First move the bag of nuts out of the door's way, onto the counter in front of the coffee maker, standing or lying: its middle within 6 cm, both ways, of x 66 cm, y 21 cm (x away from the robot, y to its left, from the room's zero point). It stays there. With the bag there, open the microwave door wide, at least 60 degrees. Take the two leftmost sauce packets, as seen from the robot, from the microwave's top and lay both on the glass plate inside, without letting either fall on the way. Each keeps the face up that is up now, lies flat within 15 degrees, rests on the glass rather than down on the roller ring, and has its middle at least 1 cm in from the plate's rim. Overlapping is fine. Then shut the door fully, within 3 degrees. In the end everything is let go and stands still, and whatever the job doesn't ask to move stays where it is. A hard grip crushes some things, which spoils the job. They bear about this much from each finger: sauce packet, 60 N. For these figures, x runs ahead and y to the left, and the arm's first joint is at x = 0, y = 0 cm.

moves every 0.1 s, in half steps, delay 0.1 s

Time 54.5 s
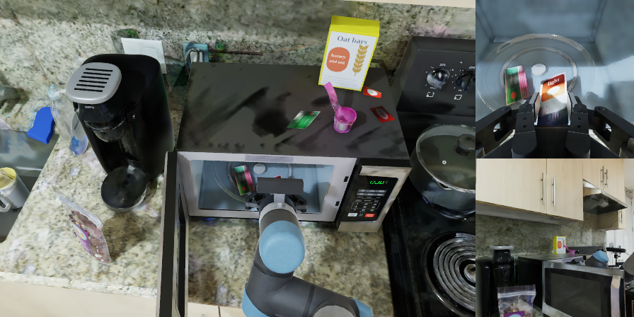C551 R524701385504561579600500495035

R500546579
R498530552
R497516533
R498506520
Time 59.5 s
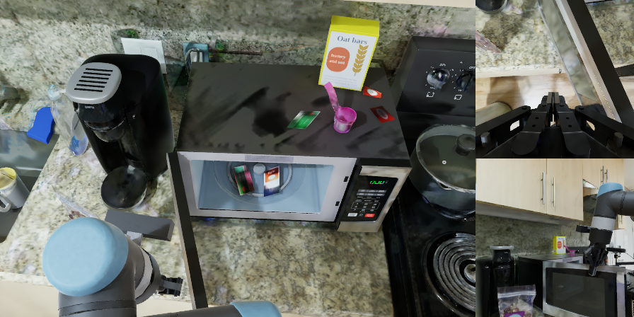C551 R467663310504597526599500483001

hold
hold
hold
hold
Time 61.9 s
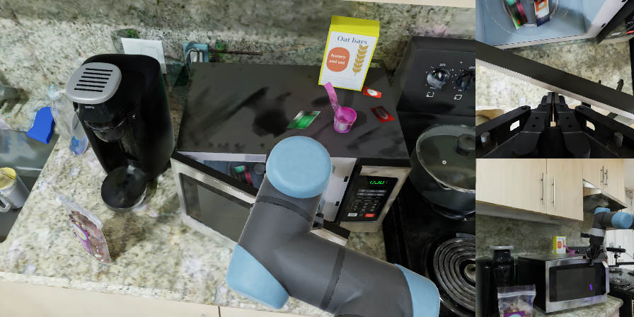C551 R526665343504597525599500483001

R571502640
R554502621
R539502596
R527502577
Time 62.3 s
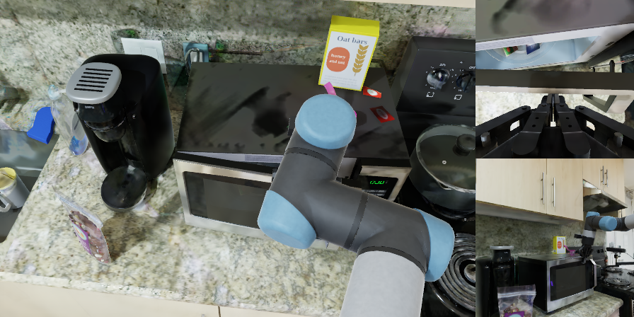C551 R535665359504597525599500483001

R516502553
R508502532
R503502517
R502502507
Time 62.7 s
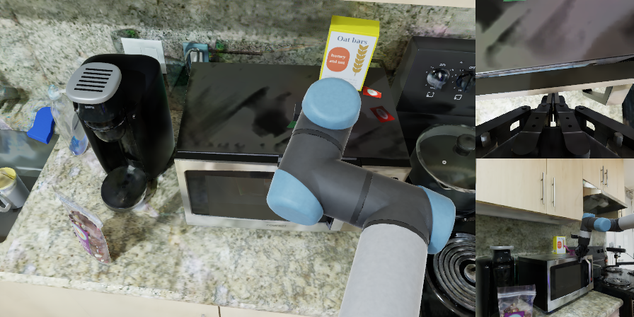C551 R537665366504597526599500483001

hold
hold
R499492475500500500514
R498484446500500500508
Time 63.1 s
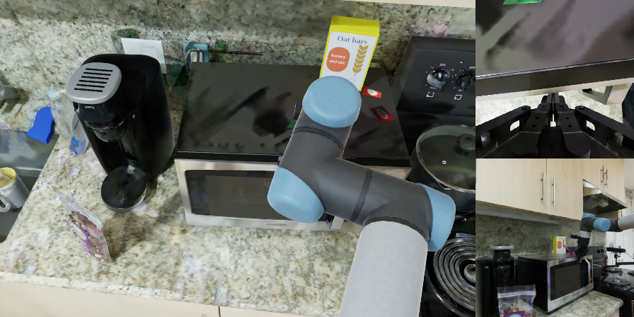C551 R537665366504597526599500483001

R496458417500500500540
R495436394500500500540
R495434400500500500540
R496436411500500500540
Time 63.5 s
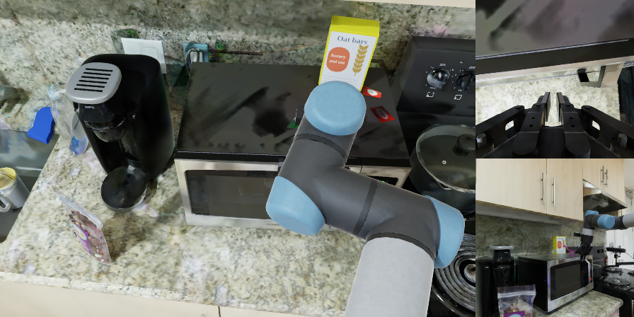C551 R536660356505597526599500483021

R496456436500500500540
R497472459500500500540
R498486476500500500537
R500494486500500500534
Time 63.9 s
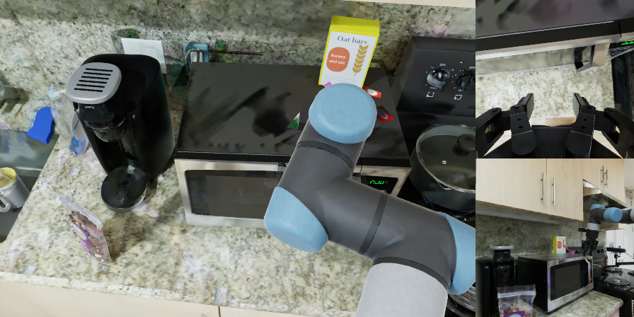C551 R536654350505597526599500483058

R500498492500500500527
R500500494500500500514
hold
hold
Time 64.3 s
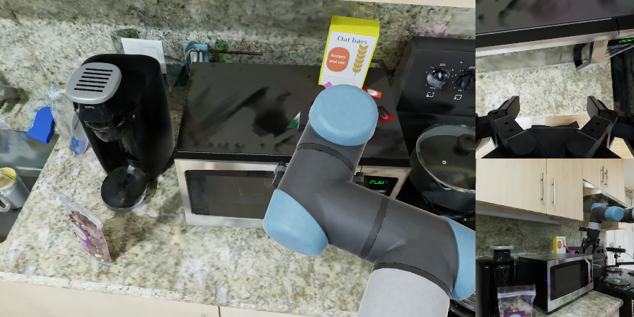C551 R536654348505597526599499483085

hold
hold
hold
hold
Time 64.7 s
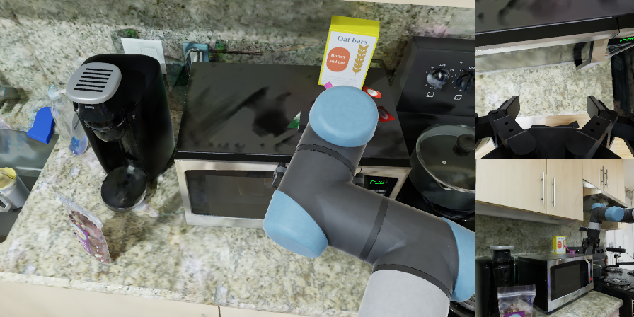C551 R536654348505597526599500483085

hold
hold
hold
hold
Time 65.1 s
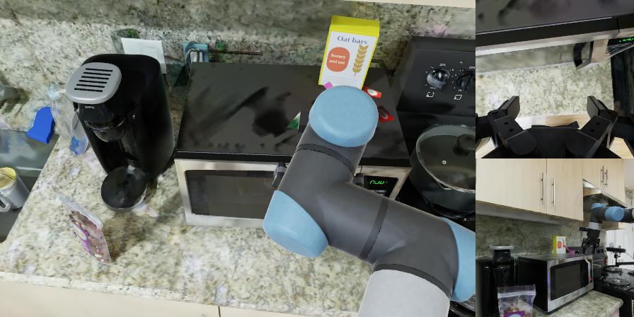C551 R536654348505597526599500483085

hold
hold
hold
hold
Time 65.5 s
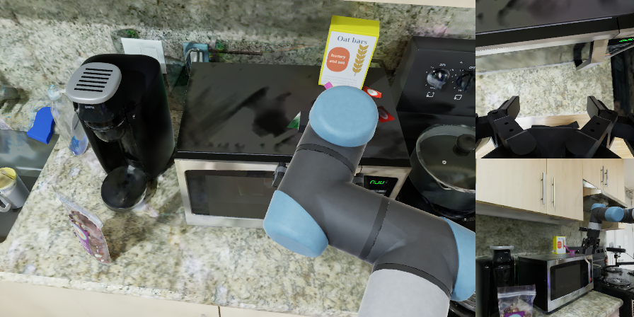C551 R536654348505597526599500483085

done
